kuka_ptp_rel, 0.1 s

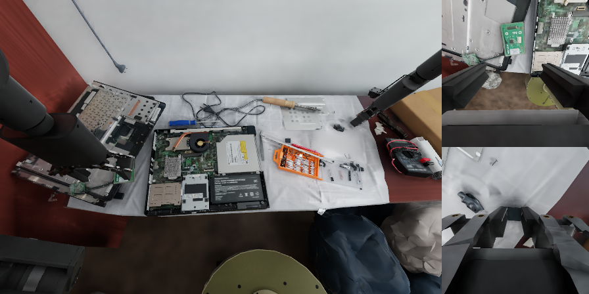R joints -30 83 87 -32 9 87 -33, 619 -341 22, 9 5 -99, 48 -88 0, 23. L joints -126 -79 112 -112 -34 140 -39, 404 423 131, -1 1 -100, 1 -100 -1, 78. Camera 240 184 555, 48 -5 -88, -6 -100 2

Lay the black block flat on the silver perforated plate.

R: PTP_REL {A1 -0.47, A2 0.36, A3 -0.96, A4 -3.79, A5 0.71, A6 2.31, A7 -0.26}
R: GRIP(9.6)
